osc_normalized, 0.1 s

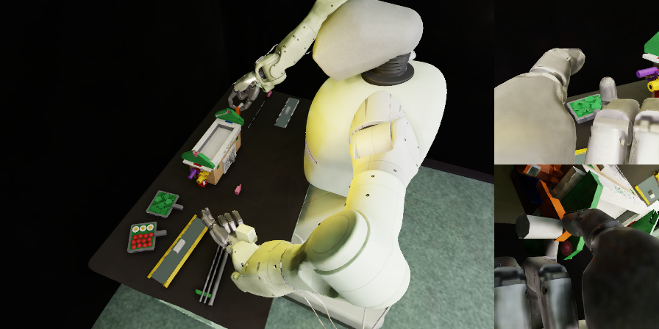R 487 -139 181, 7 52 -85, -99 11 -1, 13, tips -28 -86 195, -26 -104 195, -15 -76 100, 4 -80 92, 22 -87 79. L 395 364 191, 82 -37 44, 12 -64 -76, 30, tips -34 85 195, -32 122 194, -12 79 98, 5 80 91, 24 86 80. Camera 148 690 863, 22 -61 -76, -94 -34 0

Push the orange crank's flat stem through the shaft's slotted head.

[-0.001, -0.003, -0.009, 0.000, 0.000, 0.000, 1.00, 0.000, 0.000, 0.000, 0.000, 0.000, 0.000, 0.000, 0.000, 0.000, 0.000, 0.000, 0.000, 0.000, 0.000, 0.000, 0.000, 0.000, 0.000, 0.000, 0.000, 0.000, 0.34, 0.000, 0.000, 0.000, 0.000, 0.000, 0.000, 0.000, 0.000, 0.000, 0.000, 0.000, 0.000, 0.000, 0.000, 0.000]
